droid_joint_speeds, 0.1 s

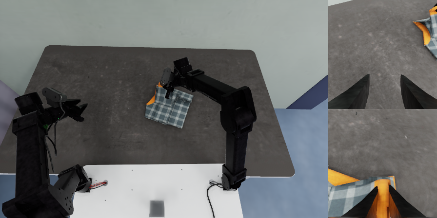R joints 26 116 87 -19 -20 -45, 461 -28 96, 40 58 -71, 91 -32 25, 12. L joints 28 56 46 -39 46 40, 283 305 198, 71 -43 -56, -51 -86 2, 36. Camera -98 -17 832, 49 -2 -87, -1 -100 1

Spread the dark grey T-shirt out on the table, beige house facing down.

[0.03, -0.28, -0.17, 0.07, 0.10, -0.02, 1.00, 0.00, 0.00, 0.00, 0.01, 0.00, 0.00, 0.59]
